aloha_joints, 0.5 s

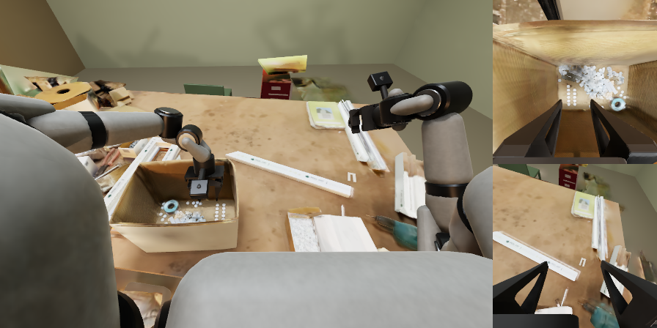R joints -8 30 18 -136 47 89 19, 553 -309 345, 75 -13 -65, 2 -98 21, 89. L joints -62 50 -73 -89 -19 -57 -75, 378 171 191, -32 0 -95, -5 100 1, 47. Torso joints 707. Base. Camera 62 58 659, 70 0 -72, 0 -100 0
[-1.088, 0.866, -1.275, -1.556, -0.327, -0.997, -1.301, 0.52, -0.139, 0.521, 0.317, -2.377, 0.813, 1.555, 0.336, 0.99, 0.707, 0.000, 0.000, 0.000]

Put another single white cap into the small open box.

[-0.911, 0.769, -1.208, -1.445, -0.557, -1.000, -1.194, 0.54, -0.139, 0.521, 0.317, -2.377, 0.813, 1.555, 0.336, 0.99, 0.707, 0.000, 0.000, 0.000]
